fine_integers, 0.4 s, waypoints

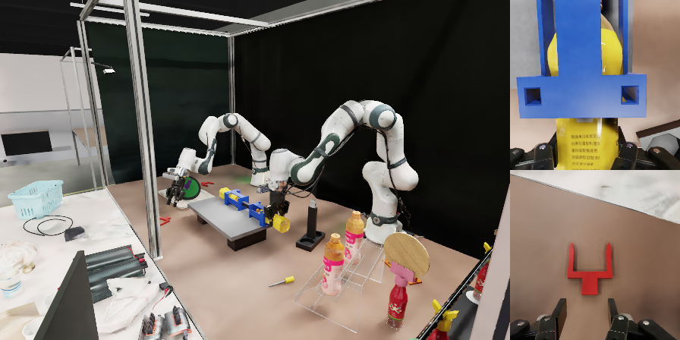R 774 -353 82, 46 18 -87, 36 -93 0, 48. L 487 273 135, 2 -2 -100, -100 -3 -2, 56. Camera 1284 1222 755, -56 -78 -28, -82 58 0
77378,-35343,8169,-28967,-5451,-7697,4763,48683,27296,13468,22538,-21866,376,5613

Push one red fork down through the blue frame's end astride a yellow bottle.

77383,-35327,8166,-28966,-5445,-7701,4795,48952,25590,13564,22516,-21758,111,1640
